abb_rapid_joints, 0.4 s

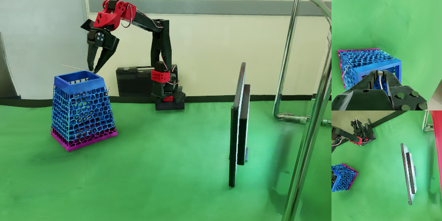R joints 43 0 -24 84 -3, 187 -174 209, 37 -39 -84, 55 -64 54, 6. Camera 855 41 383, -91 -6 -41, -4 100 -7
MoveAbsJ [43.5,0.0,-23.9,84.2,-3.1], vmax, fine, tool0;
g_MoveTo 6.5;

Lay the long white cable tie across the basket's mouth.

MoveAbsJ [43.5,-3.9,-11.0,75.8,-3.0], vmax, fine, tool0;
g_MoveTo 0.0;
